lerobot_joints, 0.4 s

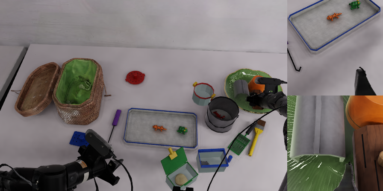R joints -13 119 -74 32 11 -37, 514 -380 39, 64 -3 -76, -6 -100 -1, 56. L joints -89 30 -31 43 65 -59, 137 162 207, 59 -50 -64, -64 -77 0, 35. Camera -217 56 957, 62 4 -78, 6 -100 0
{"right_j1.pos": -12.8, "right_j2.pos": 119.3, "right_j3.pos": -74.0, "right_j4.pos": 32.4, "right_j5.pos": 10.6, "right_j6.pos": -37.4, "right_grip.pos": 57, "left_j1.pos": -88.9, "left_j2.pos": 30.3, "left_j3.pos": -31.0, "left_j4.pos": 42.9, "left_j5.pos": 64.8, "left_j6.pos": -59.1, "left_grip.pos": 35}

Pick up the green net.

{"right_j1.pos": -12.5, "right_j2.pos": 110.2, "right_j3.pos": -67.1, "right_j4.pos": 23.3, "right_j5.pos": 14.2, "right_j6.pos": -26.0, "right_grip.pos": 57, "left_j1.pos": -88.9, "left_j2.pos": 30.3, "left_j3.pos": -31.0, "left_j4.pos": 42.9, "left_j5.pos": 64.8, "left_j6.pos": -59.1, "left_grip.pos": 34}
